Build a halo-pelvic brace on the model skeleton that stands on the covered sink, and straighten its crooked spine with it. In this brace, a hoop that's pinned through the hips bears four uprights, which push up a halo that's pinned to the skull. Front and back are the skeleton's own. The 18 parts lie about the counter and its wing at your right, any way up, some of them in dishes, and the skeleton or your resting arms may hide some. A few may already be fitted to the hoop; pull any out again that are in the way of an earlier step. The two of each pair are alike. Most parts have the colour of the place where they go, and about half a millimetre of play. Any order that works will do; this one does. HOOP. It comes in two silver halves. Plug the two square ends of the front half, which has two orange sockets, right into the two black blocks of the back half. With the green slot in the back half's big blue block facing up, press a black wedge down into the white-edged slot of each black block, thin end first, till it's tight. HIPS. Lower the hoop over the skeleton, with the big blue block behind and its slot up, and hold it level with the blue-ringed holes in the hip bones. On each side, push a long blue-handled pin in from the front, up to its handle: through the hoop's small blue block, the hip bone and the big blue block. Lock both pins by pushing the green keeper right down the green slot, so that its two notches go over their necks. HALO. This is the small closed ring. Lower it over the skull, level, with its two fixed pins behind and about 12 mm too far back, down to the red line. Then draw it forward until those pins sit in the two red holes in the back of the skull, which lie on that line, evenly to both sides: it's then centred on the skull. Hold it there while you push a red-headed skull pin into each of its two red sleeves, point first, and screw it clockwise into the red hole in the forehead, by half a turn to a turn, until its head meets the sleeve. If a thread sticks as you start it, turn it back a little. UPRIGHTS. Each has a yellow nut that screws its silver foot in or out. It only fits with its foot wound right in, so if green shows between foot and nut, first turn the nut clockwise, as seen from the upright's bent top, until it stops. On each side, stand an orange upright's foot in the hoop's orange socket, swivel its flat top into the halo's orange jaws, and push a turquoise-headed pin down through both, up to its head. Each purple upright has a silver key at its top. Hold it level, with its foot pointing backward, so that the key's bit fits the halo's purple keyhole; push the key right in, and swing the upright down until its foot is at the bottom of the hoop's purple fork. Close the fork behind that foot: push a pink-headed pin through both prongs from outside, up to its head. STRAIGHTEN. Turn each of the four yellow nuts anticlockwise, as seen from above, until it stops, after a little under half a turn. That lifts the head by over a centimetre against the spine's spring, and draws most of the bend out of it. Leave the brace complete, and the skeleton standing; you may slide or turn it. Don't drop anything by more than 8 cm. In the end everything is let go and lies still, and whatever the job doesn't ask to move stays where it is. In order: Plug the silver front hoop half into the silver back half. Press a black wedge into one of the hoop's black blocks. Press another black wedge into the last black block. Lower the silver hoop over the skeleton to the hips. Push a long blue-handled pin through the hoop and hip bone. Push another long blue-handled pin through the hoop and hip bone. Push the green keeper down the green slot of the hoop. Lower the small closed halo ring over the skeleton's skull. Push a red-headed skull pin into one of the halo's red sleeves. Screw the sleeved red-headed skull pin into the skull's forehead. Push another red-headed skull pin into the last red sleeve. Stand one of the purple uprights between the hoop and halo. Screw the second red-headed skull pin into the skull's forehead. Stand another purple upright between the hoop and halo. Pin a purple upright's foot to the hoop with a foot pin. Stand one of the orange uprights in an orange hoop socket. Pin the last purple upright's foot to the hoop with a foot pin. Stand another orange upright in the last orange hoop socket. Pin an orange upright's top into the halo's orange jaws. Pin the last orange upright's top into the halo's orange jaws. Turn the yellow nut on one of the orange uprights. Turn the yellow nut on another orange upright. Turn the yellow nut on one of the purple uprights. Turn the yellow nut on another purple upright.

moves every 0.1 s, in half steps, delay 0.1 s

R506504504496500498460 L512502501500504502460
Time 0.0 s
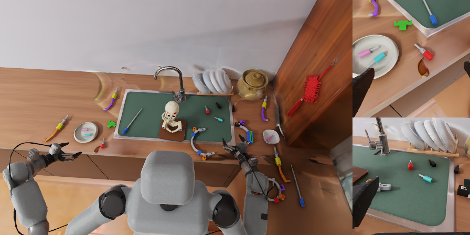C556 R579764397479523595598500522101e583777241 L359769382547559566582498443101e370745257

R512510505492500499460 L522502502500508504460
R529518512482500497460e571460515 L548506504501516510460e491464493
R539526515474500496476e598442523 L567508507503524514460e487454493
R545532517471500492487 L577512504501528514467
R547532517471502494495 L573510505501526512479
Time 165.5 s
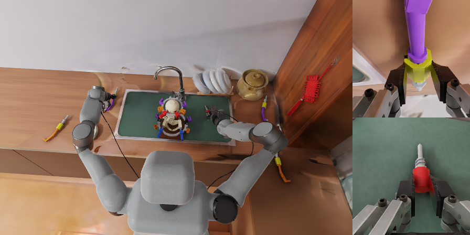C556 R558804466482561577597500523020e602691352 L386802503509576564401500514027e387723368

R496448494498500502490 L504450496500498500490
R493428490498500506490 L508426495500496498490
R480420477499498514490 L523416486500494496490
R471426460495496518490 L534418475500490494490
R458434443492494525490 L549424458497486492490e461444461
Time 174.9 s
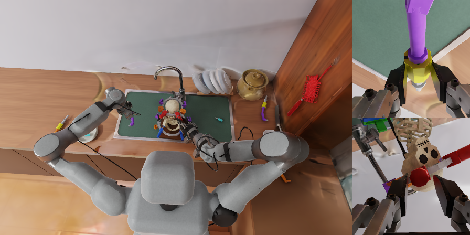C556 R506743415455528585414461467035e587647323 L424767443495590543420522444027e368699344

R494502494528490444500
R498502496533488433500e413460518
R498500496528490444500e421466514
R500504496519494456500
R500504496510496473500
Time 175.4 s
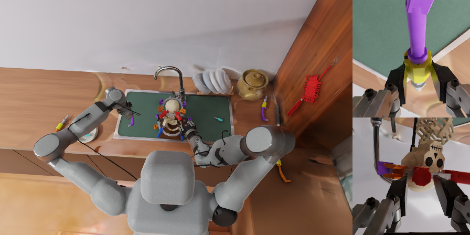C556 R506742415462527588411515457035e577644328 L424767443495590543420522444027e368699344

R500502496505498484500e509506507
R504500500503500492465e527514508
R500502498500500500465
R500504498500500500477
R502502498500500500480
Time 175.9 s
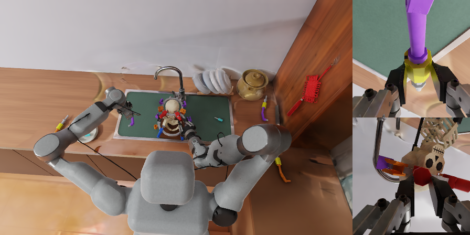C556 R506742414463527589414526456020e575643329 L424767443495590543420522444027e368699344

R502502498500500500480
R502502498500500500480
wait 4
R500502500495500510490
R498502502490500523490
R498502502479500544490e638578496
R498502502472500556490e673614485
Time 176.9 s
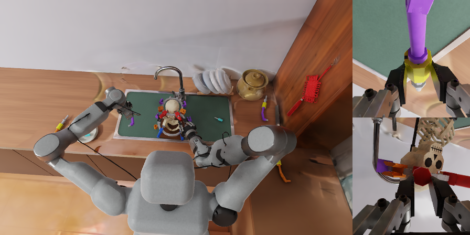C556 R506742414460527588411513455020e583648328 L424767443495590543420522444027e368699344

R498502502469500564490
R496502502467500567490
R496502502465500569490e610636464
R496502502465500569490e592636465
R498502500465500571490
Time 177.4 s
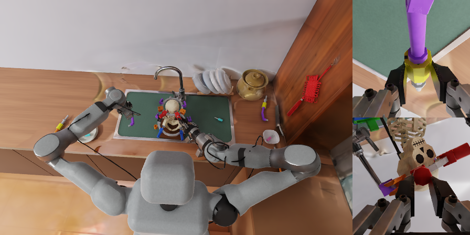C556 R505743414445523580423449462020e617677321 L424767443495590543420522444027e368699344

R498502502465500569490
R498500502465500569490
R498500502467500569490
R500500502467500569490
R500500502467498569490
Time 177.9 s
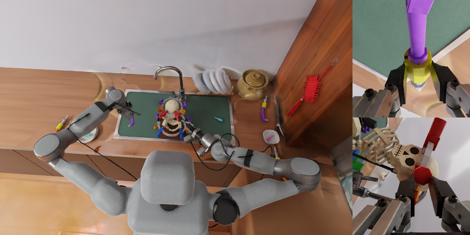C556 R505743414435508575473405487020e627699316 L424767443495590543420522444027e368699344

R500500502467498569490
R500500502465500569490
R498498504465500569490
R498498504467500569490
R498498502467500569490
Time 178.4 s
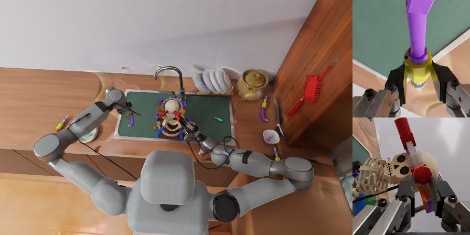C556 R505743415435490576535408519020e627709320 L424767443495590543420522444027e368699344

R500498502467500569490
R500496504467500569490
R500496504467502569490
R500494502467502569490
R502494502467502571490
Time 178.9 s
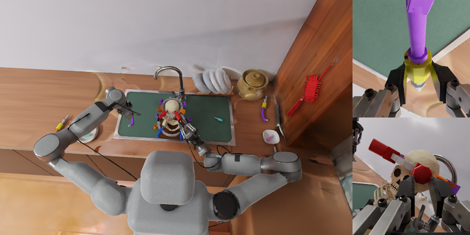C556 R504743415446478581580457541020e623718331 L424767443495590543420522444027e368699344

R502494504469502568490
R504494504469502566490e471524544
R504492504476502554490e475514536
R504494504483502539490
R506494504490502525490
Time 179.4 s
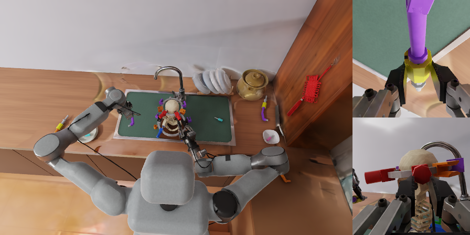C556 R504743415460475588588517544020e617725340 L424767443495590543420522444027e368699344

R506494504495502512490
R506492504498502506490
R506492504
R506492504
R506492504
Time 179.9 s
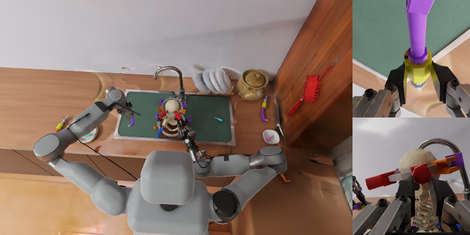C556 R504743415463476590587526543020e616727342 L424767443495590543420522444027e368699344

R506492504
R506492504
R506492504
R506492504
R506492504
R506492504
R506492504
R506492504
R506492504
R506492504502500502516
R506492504502500502516
R506492506502502502514
R502496504
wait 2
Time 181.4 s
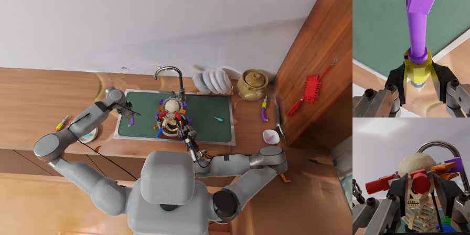C556 R504742415463475589586526543035e616726341 L424767443495590543420522444027e368699344

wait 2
R498504498501502486500
R496506496500502474500
R498502496504506452500
R500498496509508431500
R502490496512504423500
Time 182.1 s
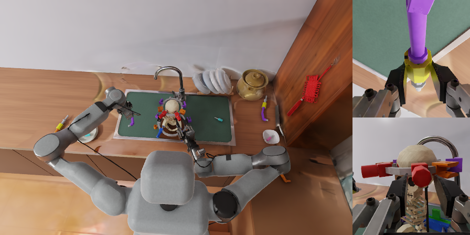C556 R504744415461484590592500540035e617721340 L424767443495590543420522444027e368699344

R500488496512502423500
R502488498511500437500
R500488496510498451500
R504492500506500471500
R500492498503498486500
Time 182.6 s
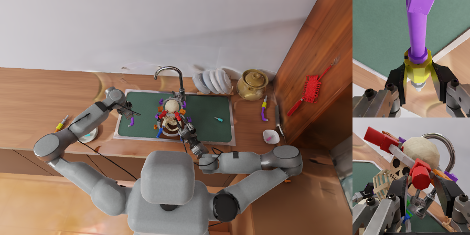C556 R504743415457499590577447536035e621707333 L424767443495590543420522444027e368699344

R500498498502500494465
R502498500500500498465
R498500498500500500476
R500500498500500500479
R500500498500500500480
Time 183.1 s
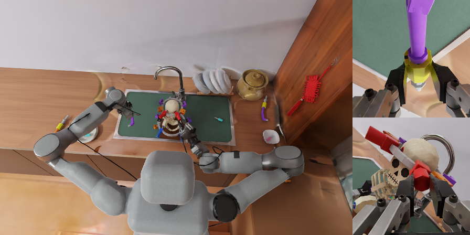C556 R505743415456500590574444536021e621706332 L424767443495590543420522444027e368699344

R500500500500500500480
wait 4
R500502500495500510490
R500502500490500523490
R500502500479500544490
R500504500470500560490
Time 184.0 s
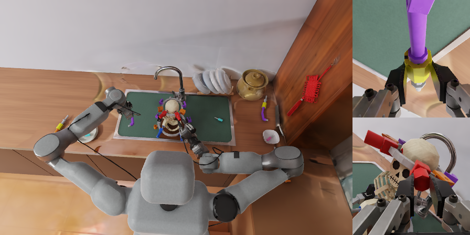C556 R504743414456500590581456539021e622707332 L424767443495590543420522444027e368699344

R500502500476500554490
R500502498481500540490
R500502498488500525490
R502502500493500513490
R502502500496500506490
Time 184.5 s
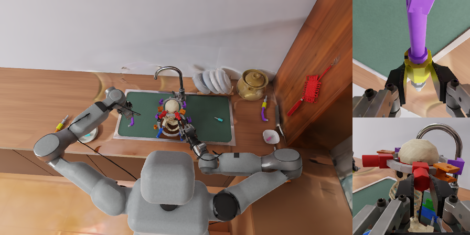C556 R504743414456500590590494544021e622712332 L424767443495590543420522444027e368699344

hold
hold
hold
R502502500500502500514
R502502500500502500513
R500502500500500502511
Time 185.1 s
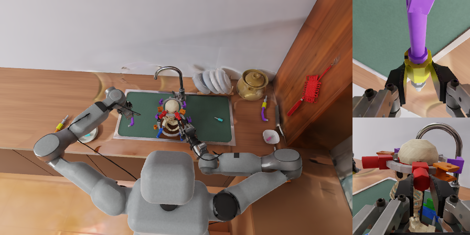C556 R504743414456500590590496543026e622712332 L424767443495590543420522444027e368699344

hold
hold
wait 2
R505500490
R510500477
R511506461500498496495
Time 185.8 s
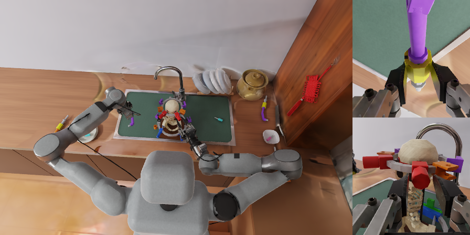C556 R505743413456499590590496544033e623713331 L424767443495590543420522444027e368699344

R509510453502496494495
R484526451509490485500
R463542455516486479500
R444550470518484475500
R435552483518482471500
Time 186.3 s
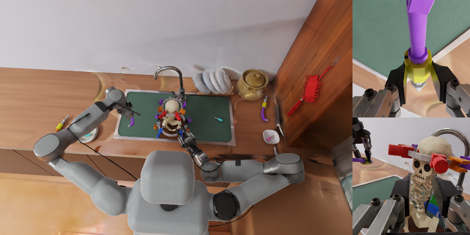C556 R501747402449496586585480550029e623715330 L424767443495590543420522444027e368699344

R418540506520480470500
R410534525522480470500
R393520542526480470500
R386514557526480470500
R382510565526480472500
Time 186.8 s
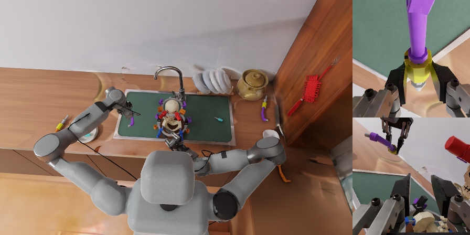C556 R477757405433497574565450557029e609716350 L424767443495590543420522444027e368699344

R387510571528482474500
R395512568526484476500
R403510565524484476500
R422508556521488480500
R437504549517492485500
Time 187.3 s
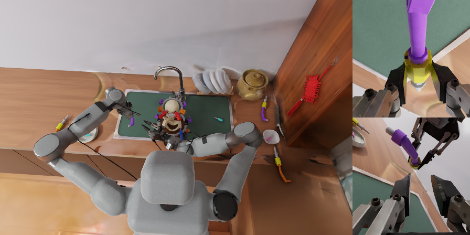C556 R449761420421499561542426553029e587712368 L424767443495590543420522444027e368699344

R456504533511494489500
R472498524508496493500
R483498515506498498500e492508505
R487498509504498498500e496512502
R494502504
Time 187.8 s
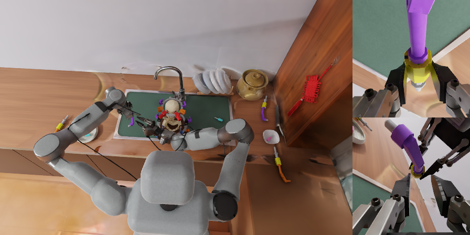C556 R440762426418500557534419548029e578711372 L424767443495590543420522444027e368699344

hold
hold
hold
R488500507
R479500514
R470500522
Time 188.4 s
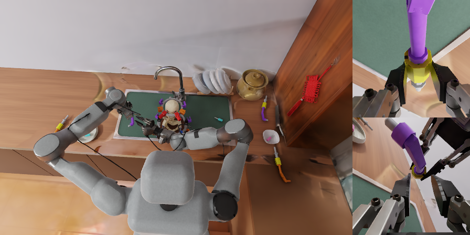C556 R438762427418500557533419548029e577712372 L424767443495590543420522444027e368699344

R464500529502500500500
R464498529e473524510
R470498526e479526508
R481500519
R487500511
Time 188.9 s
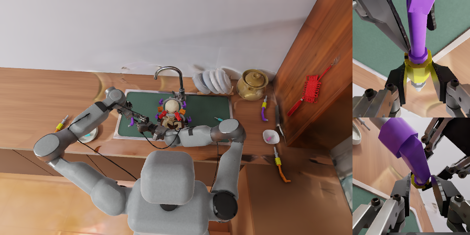C556 R430762433418500557533418547029e571716375 L424767443495590543420522444027e368699344

R496500504500502500477
R500500502500502500477
R500500500500500502485
R500500500500500502494
R500500500500500500494
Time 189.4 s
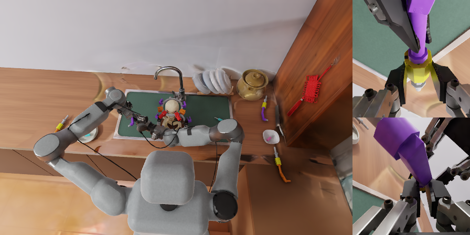C556 R429762434418499557533418547012e570717375 L424767443495590543420522444027e368699344

R500500500500500500494
hold
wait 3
L500500500500500500514
L500500500500500500513
L500500500500500500510
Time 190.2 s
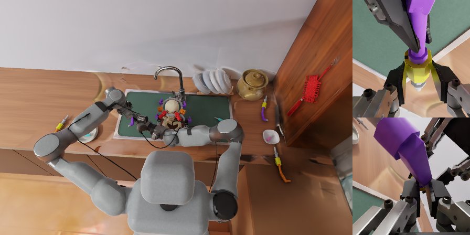C556 R429762434418499557533418547012e570717375 L424767443495590543420522444032e368699344

hold
hold
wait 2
L500488494
L499478490
L497456484
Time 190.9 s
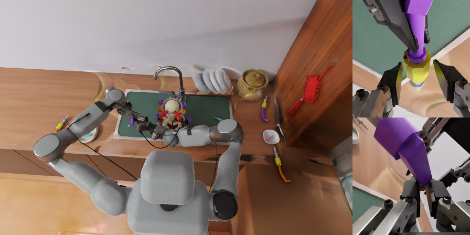C556 R429762434418499557533418547012e570717375 L424766442495591542420522444038e368698344

L490442479
L471436484
L451440490e483482461
L437446495e483484459
Re506512498 L432452497
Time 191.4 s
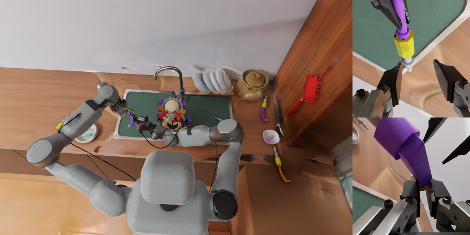C556 R429762434418499557533418547012e570717375 L418753438496591542419522445038e365696338

Re506512498 L448466498
L464476499
L480484499
L484488499e499480486
R504490496 L492494499e501474488
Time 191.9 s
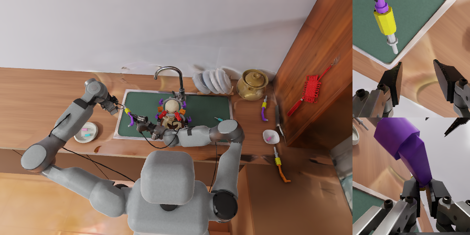C556 R429762433418499557534418547012e571717375 L408747437496590542420522445038e363695333

R505480490 L494496500
R510452471500500502490
R517432459502502504490
R524406444 Le504478494
R527396432502502504490 Le505474492
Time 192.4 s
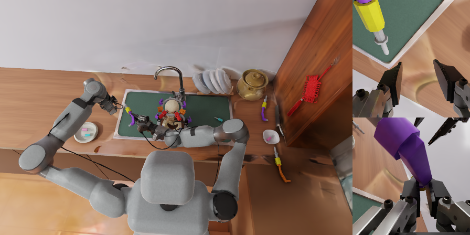C556 R433752428419498559535418546012e576713373 L407747437496590542420522444038e363692331

R535388433502502506490e560464469 L496496500
R539392433503502508490e562470465
R559404454503506508490
R569410461505506508490 Le505474492
R591424481505508510490 Le507470491
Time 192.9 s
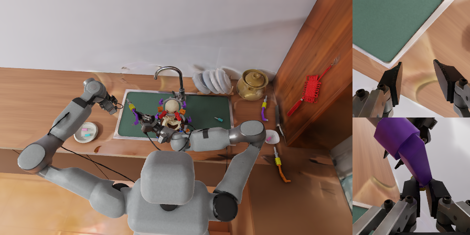C556 R445728416422493563541419542012e592704363 L407746437496590542420522444038e364690331

R604432492507510512490 L496498498
R613448508507510512490
R615458514507510512490
R620470525505512512490 Le507472491
R618476529505512512490 Le509468491
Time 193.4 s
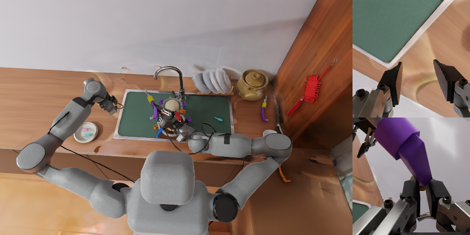C556 R473713418430482569553422533012e612702345 L407746437496590543420522444038e364686330

R619488537505512512490 L496498500
R618496545505512512490
R615514558505514510490
R611526564505512508490
R602544573503510508490 Le510472493
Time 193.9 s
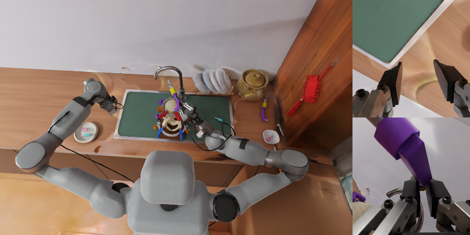C556 R502711428439472574563426524012e624708328 L407747437495590542420522444038e365683329

R594558581503512508490 Le512470493
R574578585502510506490 L496498500
R558590584500506504490
R548596585
R546594585500506500490
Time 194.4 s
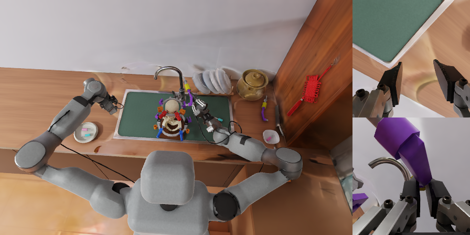C556 R521727447446466577569430518012e622714332 L407746438495590543420522445038e366680328

R533578570502506502490 Le510478493
R524566556 Le510476493
R500540530 L496498498
R483518509
R476506498e487492519
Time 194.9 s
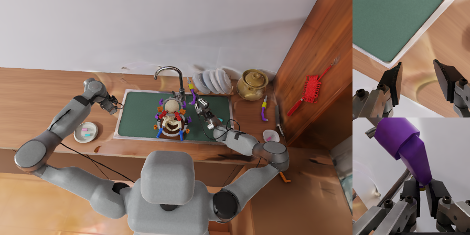C556 R526742461449465578570431515012e616720343 L407746438495590543420522444038e368677327

R482502497e489488517
R492500499 Le508484495
R496498498 Le508484497
hold
hold
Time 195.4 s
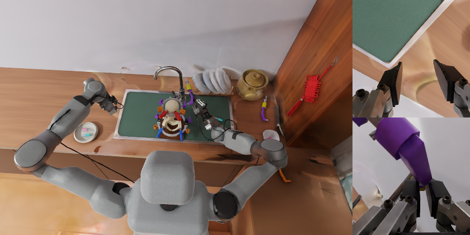C556 R523742460448465578570431515012e614719345 L407746437495590543420522444038e368676327

hold
hold
hold
hold
hold
hold
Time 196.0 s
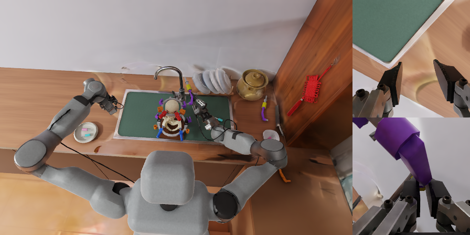C556 R523742460448465578570431515012e614719345 L407746437495590543420522444038e368675327

hold
R498498500
R496498500
R496498498
R494498498
R494498498
R494498498e493490509
R494498500e493488511
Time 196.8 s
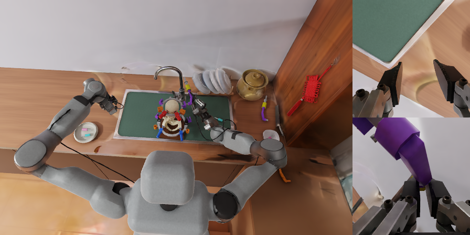C556 R522742460448465578570431515012e613719346 L407746437495590543420522444038e368675327

R492500499
R494502498
R494502498
R492500497
R488500497
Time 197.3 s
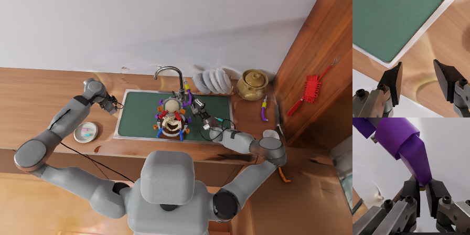C556 R521742460449465578570431515012e612718347 L407746437495590543420522444038e368675327

R482500495
R477500494
R475500492
R477502492
R481504493
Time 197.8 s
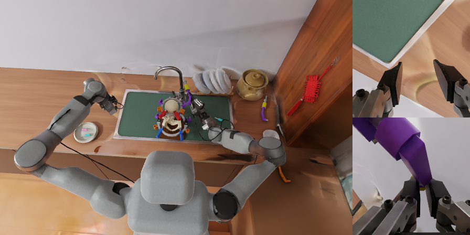C556 R519741459449465578571431515012e612717347 L407746437495590543420522444038e368675327

hold
hold
hold
R500512500486500495490
R502522500469500490490
R502522494463500489490
